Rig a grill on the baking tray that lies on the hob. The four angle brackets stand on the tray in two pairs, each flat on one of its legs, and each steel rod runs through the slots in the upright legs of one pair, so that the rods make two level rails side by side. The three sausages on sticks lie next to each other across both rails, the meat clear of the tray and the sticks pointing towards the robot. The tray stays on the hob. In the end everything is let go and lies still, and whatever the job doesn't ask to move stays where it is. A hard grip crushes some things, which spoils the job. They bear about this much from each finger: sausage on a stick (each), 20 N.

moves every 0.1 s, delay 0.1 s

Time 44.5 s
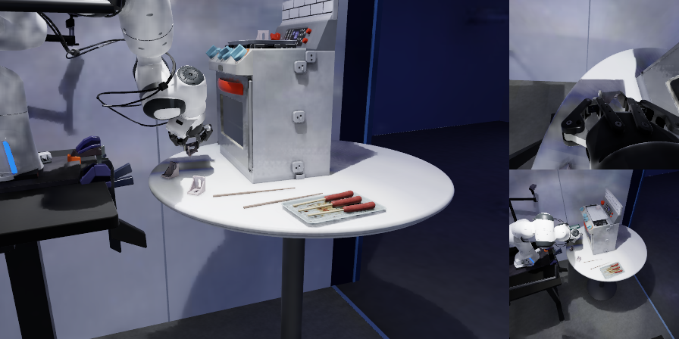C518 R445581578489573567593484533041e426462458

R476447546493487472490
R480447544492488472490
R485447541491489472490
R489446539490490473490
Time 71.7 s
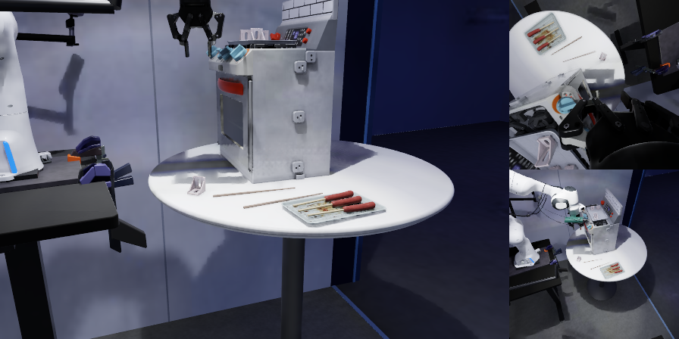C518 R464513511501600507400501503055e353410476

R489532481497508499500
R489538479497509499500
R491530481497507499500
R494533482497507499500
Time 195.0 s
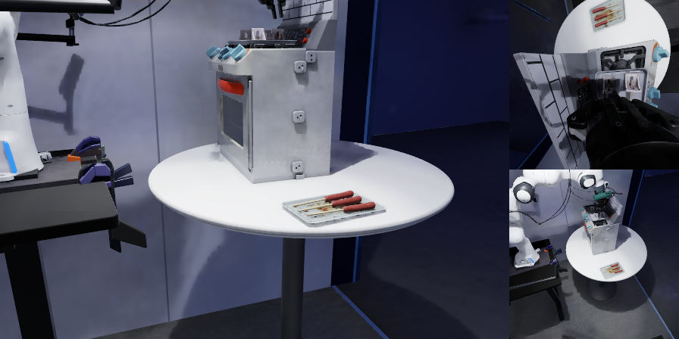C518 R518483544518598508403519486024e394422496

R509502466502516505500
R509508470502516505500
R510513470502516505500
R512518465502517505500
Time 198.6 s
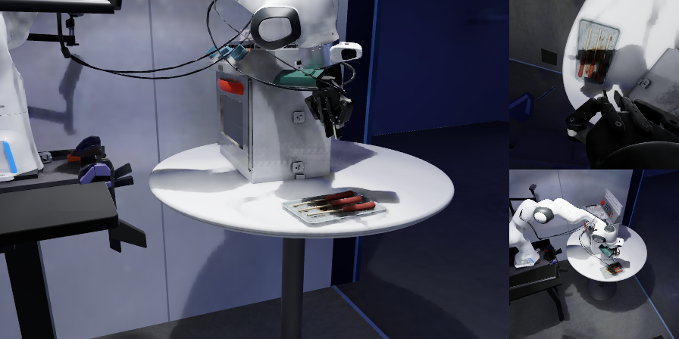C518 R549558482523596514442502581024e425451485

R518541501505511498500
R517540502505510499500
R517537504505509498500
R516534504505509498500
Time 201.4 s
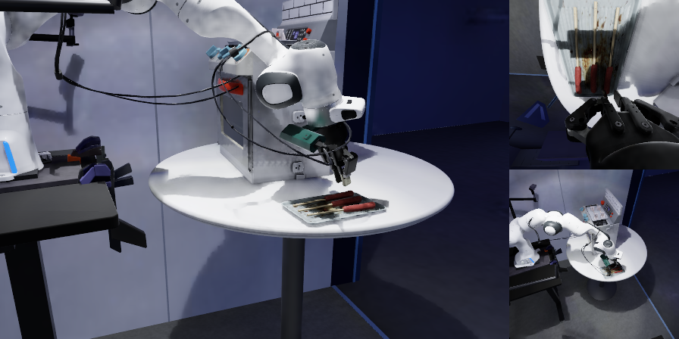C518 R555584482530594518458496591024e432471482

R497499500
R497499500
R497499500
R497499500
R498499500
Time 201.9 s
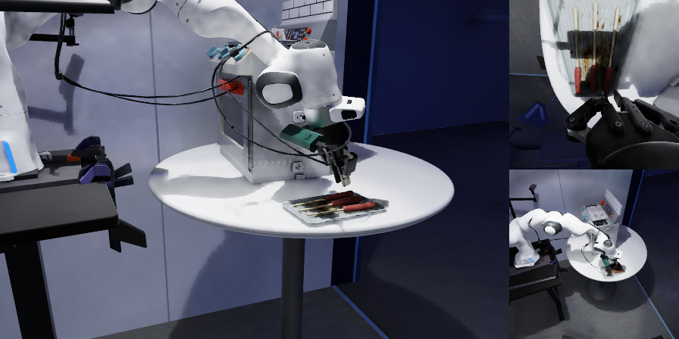C518 R555585482530594518458496591024e432471482

R498499500
R499498500
R499498500
R499498500
R499498500
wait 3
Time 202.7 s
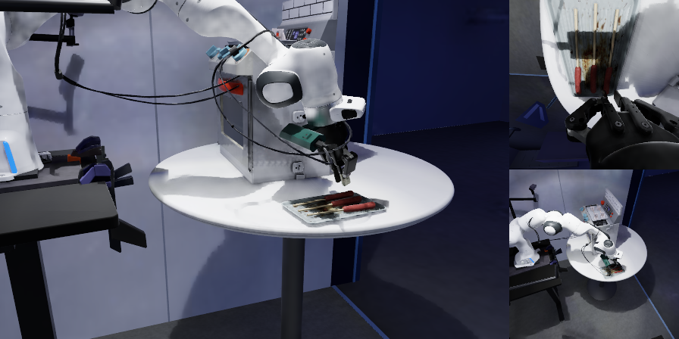C518 R555584482530594518458496591024e432470482

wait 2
R498508499
R498515499
R499520499
R501523500
R503523500
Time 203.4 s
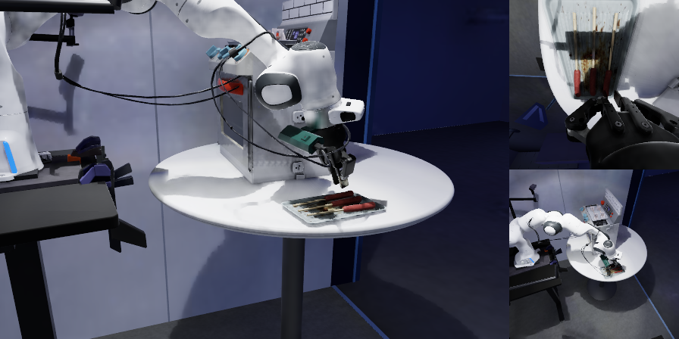C518 R553587482528594518458495591024e433471482

R505521500
R508517499
R510515499499500497500
R512511499499500496500
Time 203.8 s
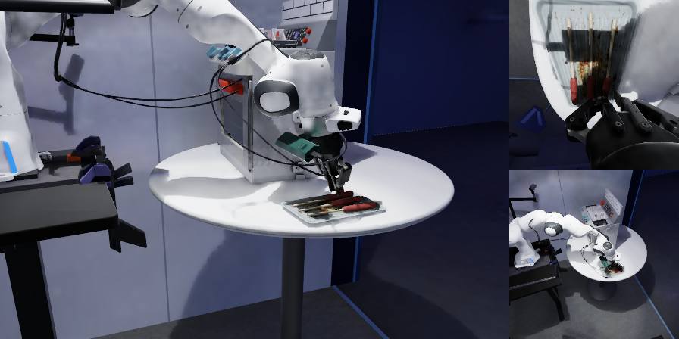C518 R552591482526595518458494591024e433473482

R512509499499500496500
R512508499499500496500
R512508499499500496500
R512508499499500496500
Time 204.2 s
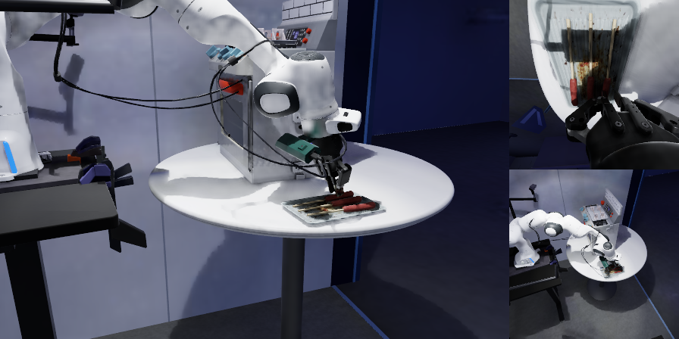C518 R552591482526595518458494591024e433474482

R512508499499500496500
R511508499499500496500
R508506499
R506503499
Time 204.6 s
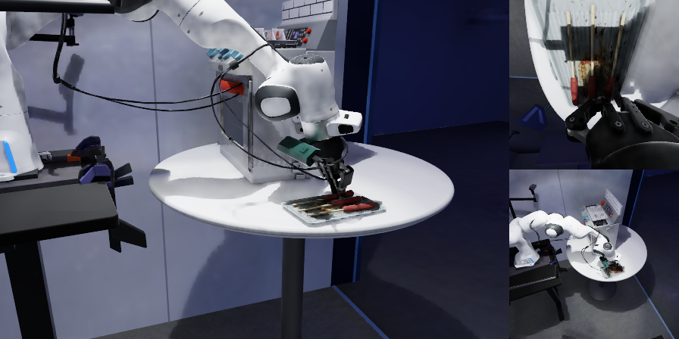C518 R554593482529594517458496591024e434476482

R503499499
R500498499500499500488
R499498500500499500488
R498498500500499500491
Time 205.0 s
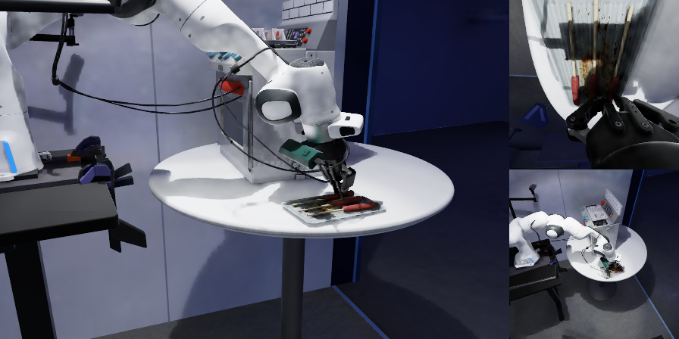C518 R555593481530594517458497591012e434477482

R498499501
R498499501
R498499501
R498499500
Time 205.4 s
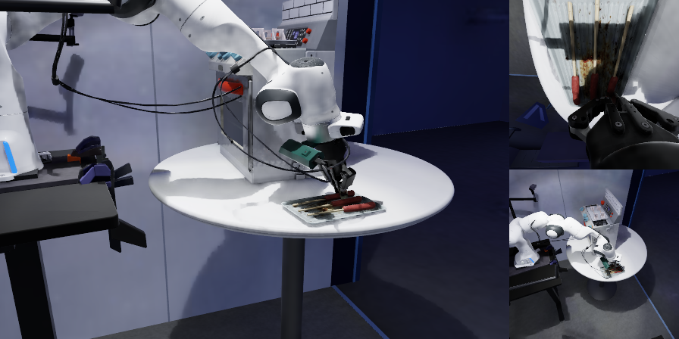C518 R555593482530594517458497591012e434477482

R498499500
R498499500
R498499500
R498499500
R498499500
R498499500
R498499500
R498494500
R498489500
R498478501
R497469501
R496463501
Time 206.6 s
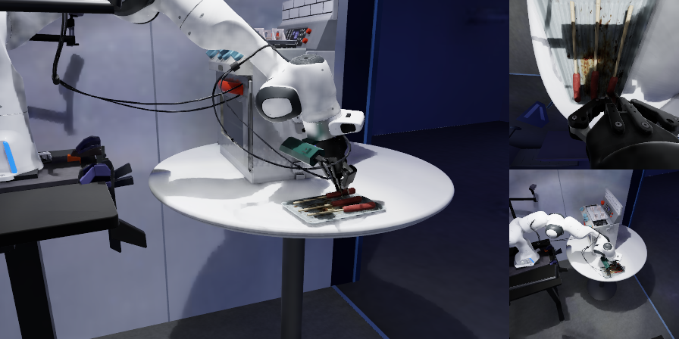C518 R556590481531593517458497591012e433475482

R494462501
R492469501500500503500
R490477500500500504500
R490487499499500504500
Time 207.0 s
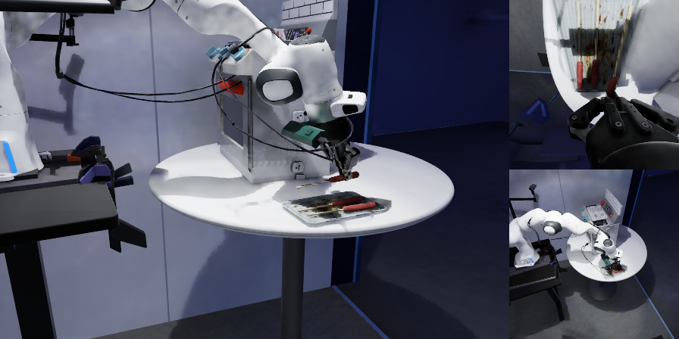C518 R557580482533593518458497590012e432469482

R490495498499501504500
R491499498499501504500
R492501498499501504500
R494500498499501503500
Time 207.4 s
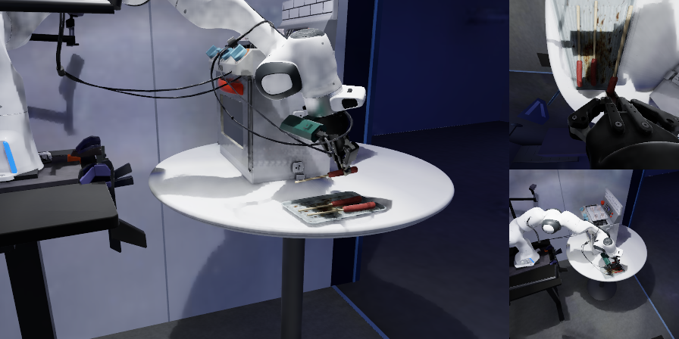C518 R556578482532593519457497590012e431466482

R494499498499501503500
R495498498499501503500
R497498499
R498498501
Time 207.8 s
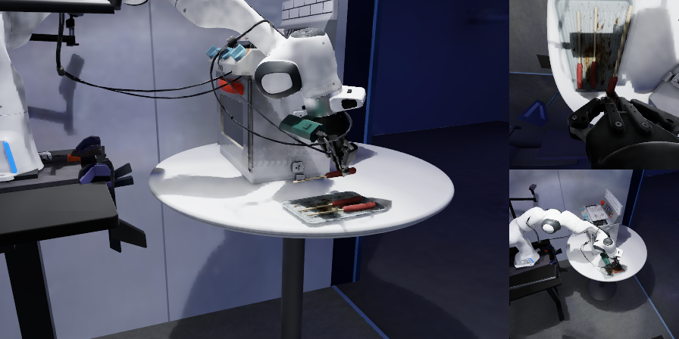C518 R555578481530594518458496590012e431466482

R500500501
hold
hold
hold
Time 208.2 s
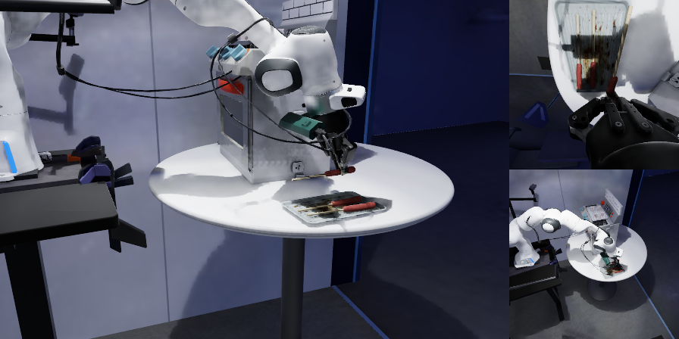C518 R554578482529594518458496591012e431465482

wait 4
R495485498
R488468496500499498500
R481447497
R475430499501499497500
R470420504502499497500
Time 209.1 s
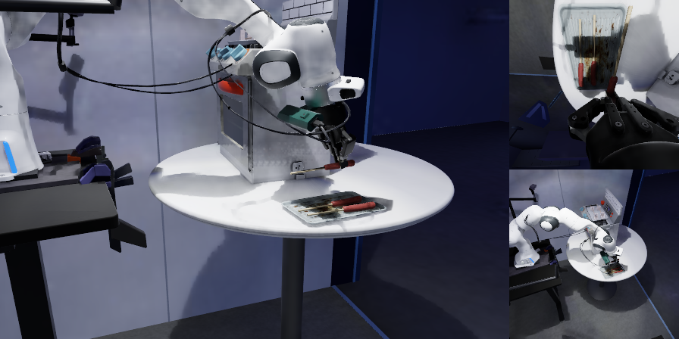C518 R553571481530594517459496591012e428459482

R465418508502498498500
R462421514
R461424519501498499500
R461427524
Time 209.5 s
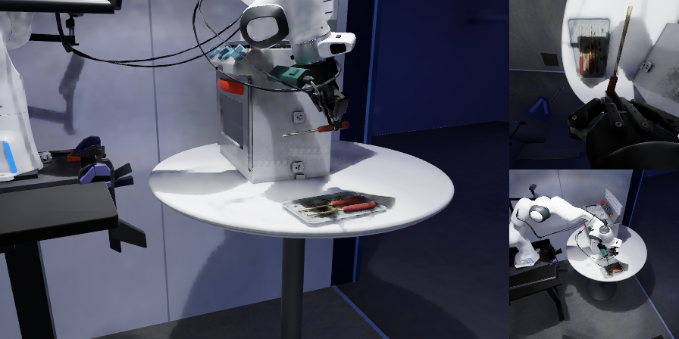C518 R547544483533592519458496591012e417441483

R461428527
R462431531
R463432533501501500500
R464435537
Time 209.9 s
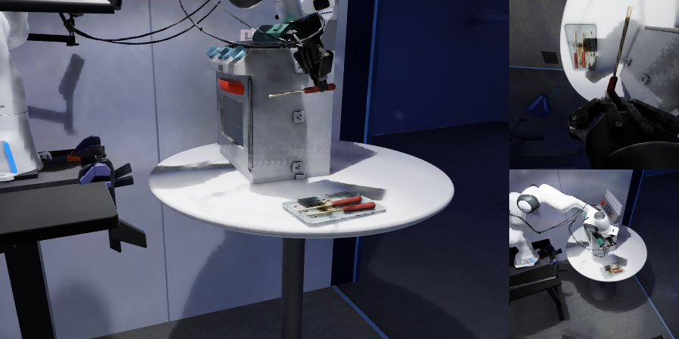C518 R539523491534592519458496591012e405428485

R464437540
R465441545500502500500
R466443548
R467448552499502500500
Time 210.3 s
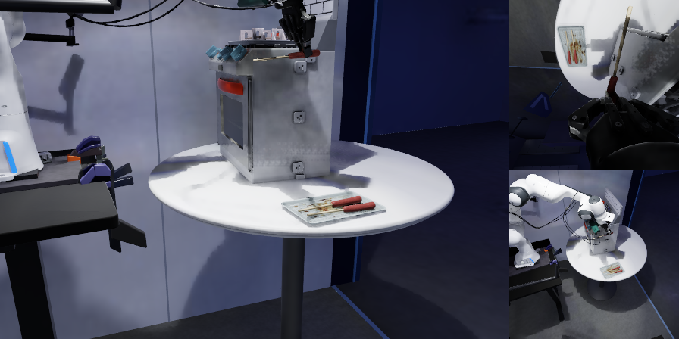C518 R530505504534592519460496591012e392420486

R467451555
R471461551499502500500
R475469548
R478475544500502500500
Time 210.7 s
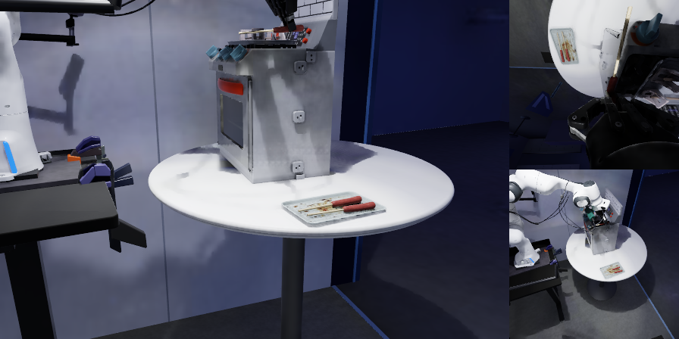C518 R522492520534592517462497592012e384416488

R485484532
R486486533499501500500
R486486536
R484485543499501501500
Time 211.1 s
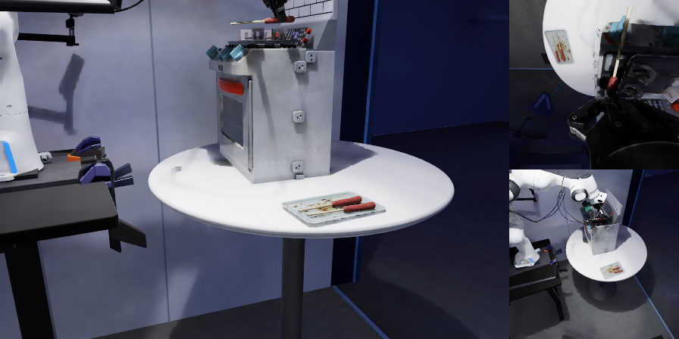C518 R518488529535593516464498593012e380414488

R487486537
R488486539
R490487541499501500500
R489487546
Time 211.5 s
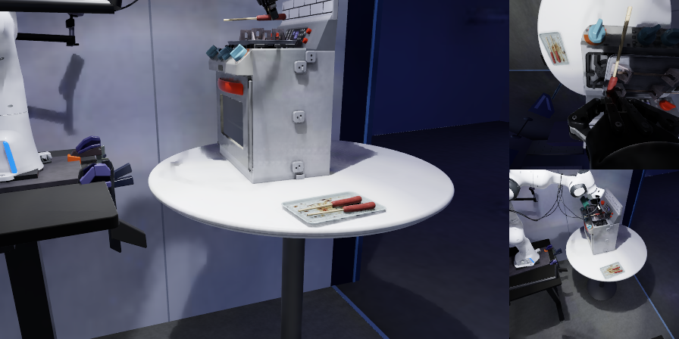C518 R513485538534593515465498594012e378414489

R492489539
R492492542499501501500
R493495543
R493497549499502501500
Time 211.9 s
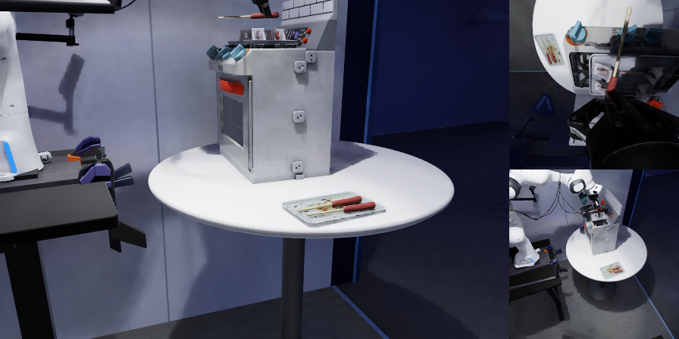C518 R509484549534593513467499594012e378414491

R498498540
R499503540
R501507538499501501500
R502507535
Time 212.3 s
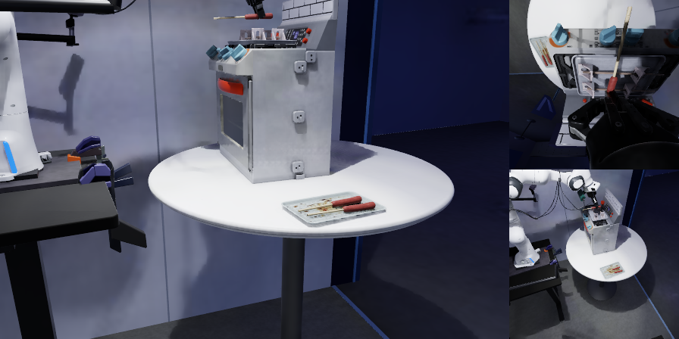C518 R505484559533594512469499595012e378415494

R503511530
R504514524
R506512518499500500500
R507511515
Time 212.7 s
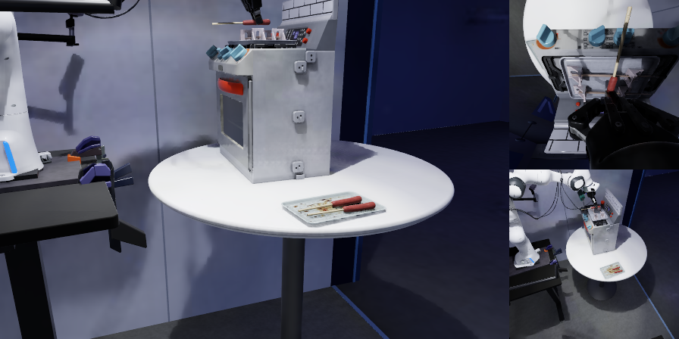C518 R503489564532594510470500596012e380416496

R507510514
R507508514
R507508514
R507508513502498498500
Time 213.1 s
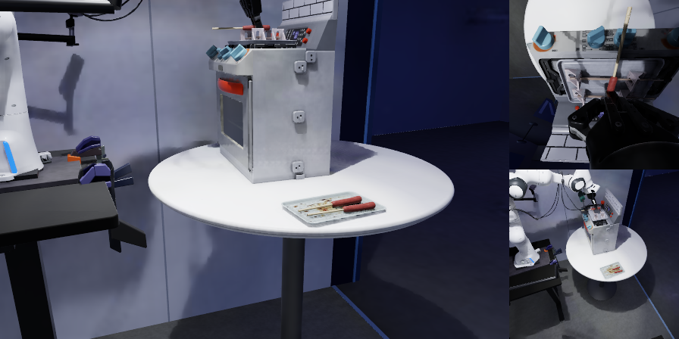C518 R503492564531595508471501596012e382416497

R507507513502498498500
R507507513502498498500
R506507513502498497500
R506505512502498497500
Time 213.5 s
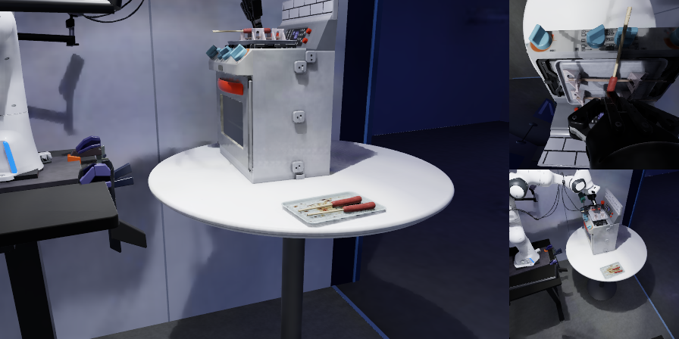C518 R504494565531595508471501596012e382417498

R505503512502498497500
R504502511502498498500
R504501511502498498500
R504500511502498498500
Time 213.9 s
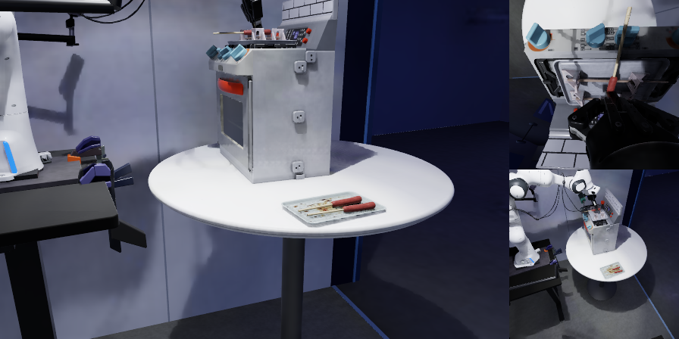C518 R504494565531595509471501596012e383417498

R504501510
R503501507
R502501504
R502500502
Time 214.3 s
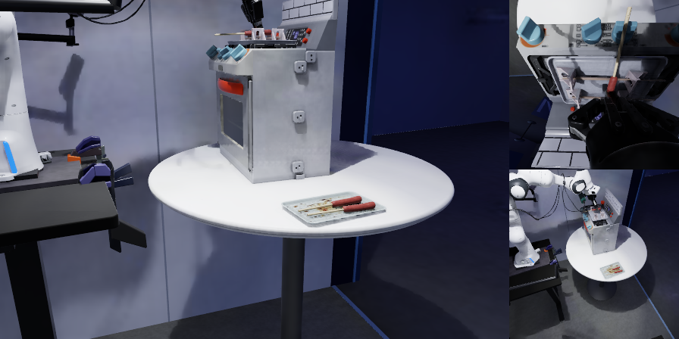C518 R505495568533594510470500595012e383417498

R501499500
R501498500500500500507
R501498500500500500507
R501498500500500500505
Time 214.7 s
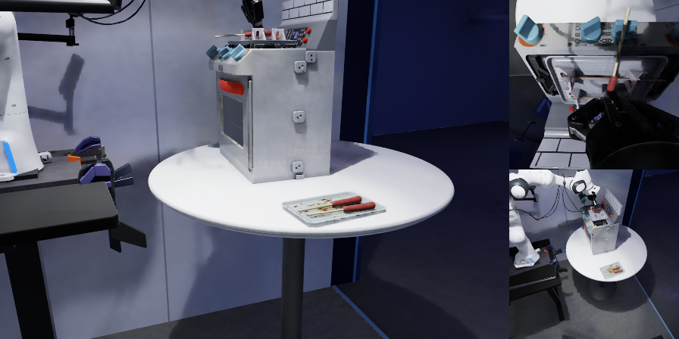C518 R505495568533594510470500595020e383417498

R501498500
hold
hold
hold
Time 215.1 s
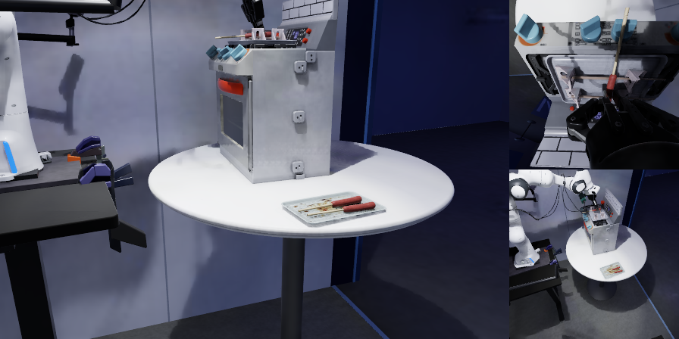C518 R505494568533594510470500595019e383417498

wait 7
R500484497
R501467495
R506465481500501501500
R509468469
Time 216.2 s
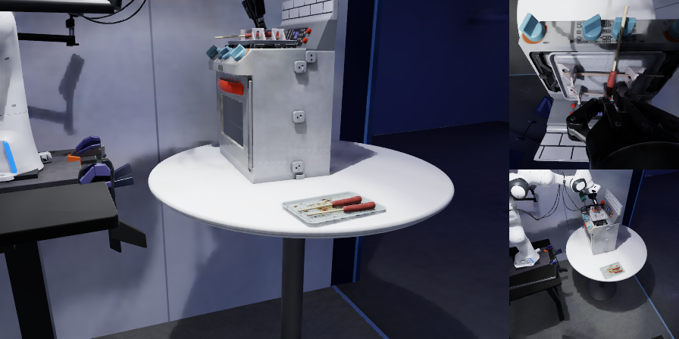C518 R507489567533594510470500595019e383417498

R510476458501501502500
R506485466
R506492465501501502505
R507496464501500502505
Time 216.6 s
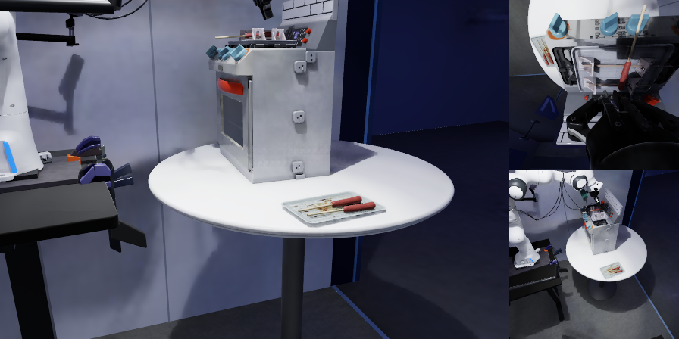C518 R511484557533594510472500596019e383417495

R509497459501500502505
R506498465
R506500464
R507503463
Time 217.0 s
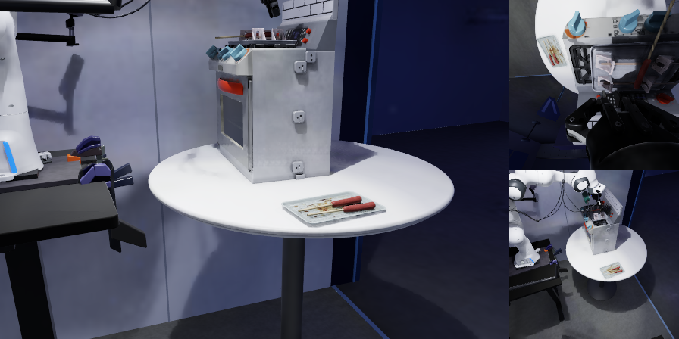C518 R516483546533594510473499596025e384417493

R509506459501500502500
R506506467
R507511466
R509515466
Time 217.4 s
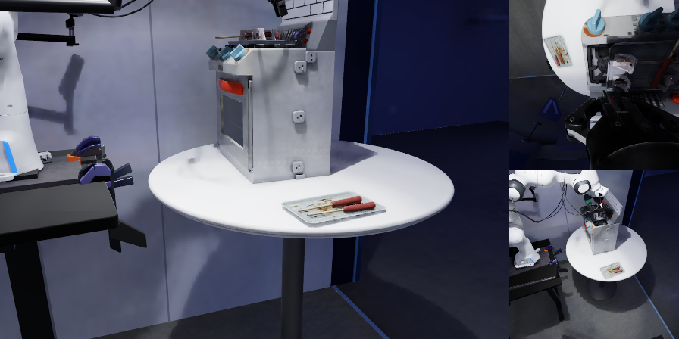C518 R520484535532594510473499596025e385417491

R512518462
R510515469
R512517469
R514518469
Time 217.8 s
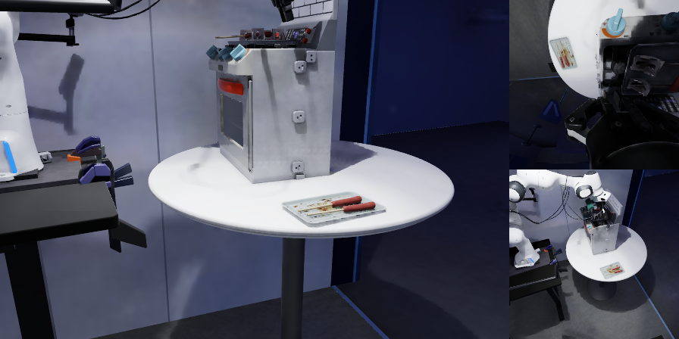C518 R523489524530595509473499596025e387418490

R517521466
R515518472
R516521472
R517523472
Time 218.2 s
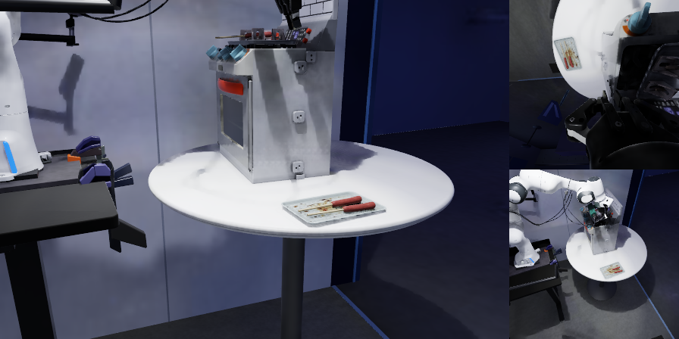C518 R527494515529595510473498596025e391419489

R519526469
R516521474
R517523474
R518525474
